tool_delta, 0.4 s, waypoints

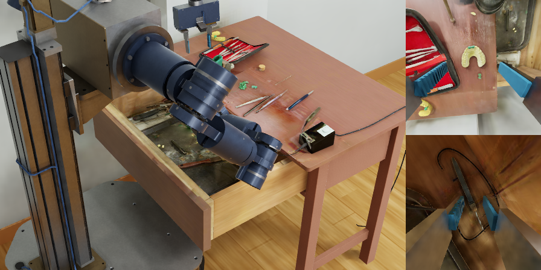R 192 1339 1535, 46 89 -3, 6 -6 -100, 30. L -15 1091 1982, 6 99 -13, -88 -1 -48, 81. Base. Camera 1185, 0 60 80, 100 0 0

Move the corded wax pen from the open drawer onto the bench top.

R504496505500500500499 L500500500500500500499
